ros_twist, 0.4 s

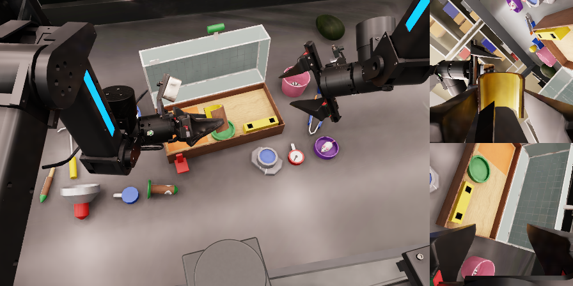R 402 -215 181, 49 57 -66, 62 30 72, 63. L 371 -40 175, 7 -98 -17, 70 17 -70, 50. Camera 32 38 713, 47 -11 -88, -24 -97 0

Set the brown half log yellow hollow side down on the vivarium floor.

right_twist: {linear: {x: -0.062, y: 0.111, z: 0.027}, angular: {x: 0.42, y: 0.14, z: 0.14}}
right_gripper: {position: 0.064}
left_twist: {linear: {x: 0.002, y: -0.001, z: 0.001}, angular: {x: 0.00, y: 0.00, z: 0.01}}
left_gripper: {position: 0.007}
